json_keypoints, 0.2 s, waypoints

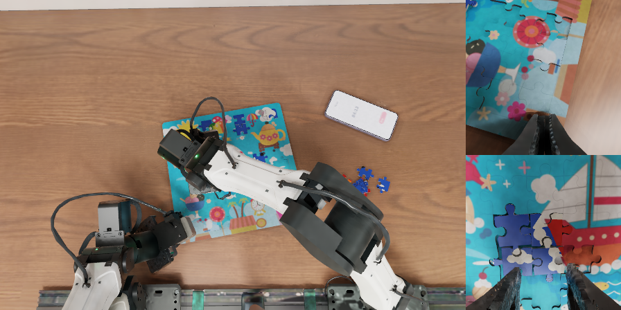R 271 84 30, 21 -1 -98, 16 -99 4, 35. L 138 157 20, 28 -60 -75, -90 -43 1, 0. Camera 27 30 890, 33 1 -95, 0 -100 -2
{"right": {"points": [245.9, 85.6, 147.3, 266.1, 111.6, 28.6, 275.0, 57.2, 31.1]}, "left": {"points": [104.3, 228.4, 110.4, 128.8, 152.3, 20.3, 146.8, 161.0, 20.1]}}

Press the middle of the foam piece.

{"right": {"points": [245.5, 80.8, 139.4, 263.4, 106.9, 20.3, 275.1, 52.2, 23.3]}, "left": {"points": [97.5, 230.0, 104.1, 118.1, 157.8, 10.0, 136.1, 166.6, 9.2]}}
